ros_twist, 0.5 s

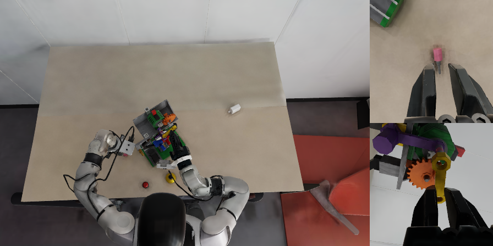R 326 8 264, 91 40 5, -17 27 95, 9. L 308 231 48, -4 -18 -98, -96 26 0, 15. Camera 26 -43 1092, 38 1 -92, 4 -100 1

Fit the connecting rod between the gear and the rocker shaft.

right_twist: {linear: {x: 0.002, y: 0.002, z: -0.002}, angular: {x: 0.00, y: 0.00, z: 0.00}}
right_gripper: {position: 0.000}
left_twist: {linear: {x: 0.000, y: 0.000, z: 0.000}, angular: {x: 0.00, y: 0.00, z: 0.00}}
left_gripper: {position: 0.016}
